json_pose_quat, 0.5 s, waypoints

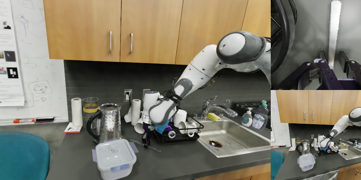R 585 47 136, 0 0 -100, -47 88 0, 28. Camera 55 516 670, 80 -54 -26, -55 -84 6
{"arm": {"position": [0.585, 0.047, 0.136], "rotation": [0.001, 0.242, -0.970, 0.000], "gripper": 0.028}}

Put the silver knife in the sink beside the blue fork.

{"arm": {"position": [0.587, 0.048, 0.134], "rotation": [0.000, 0.242, -0.970, -0.001], "gripper": 0.000}}
